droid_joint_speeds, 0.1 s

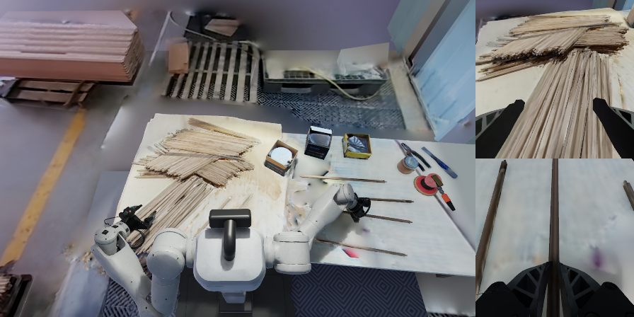R joints -75 -79 134 -83 43 35 -72, 274 -652 40, -11 -66 -74, -99 15 1, 11. L joints 123 -79 -151 -120 1 29 -82, 257 400 157, 74 -32 -58, -39 -92 2, 82. Camera -192 -32 1361, 51 1 -86, 0 -100 -1

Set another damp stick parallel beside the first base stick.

[0.22, -0.24, 0.07, 0.24, -0.51, -0.12, 0.27, 1.00, 0.00, 0.00, 0.00, 0.00, 0.00, 0.00, 0.00, 0.00]
